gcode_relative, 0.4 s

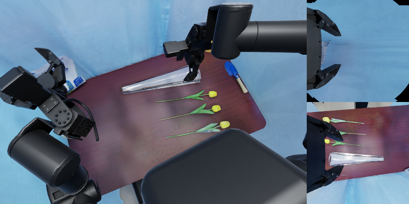R 430 -201 189, 1 15 -99, 99 -11 -1, 97. L 487 293 470, 89 45 -5, 45 -89 0, 108. Camera 155 40 836, 26 -10 -96, -36 -93 0

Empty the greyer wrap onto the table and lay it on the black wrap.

T1 G91 G1 X-31.4 Y-18.0 Z78.6 A-5.9 B0.6 C-0.4 S107.6
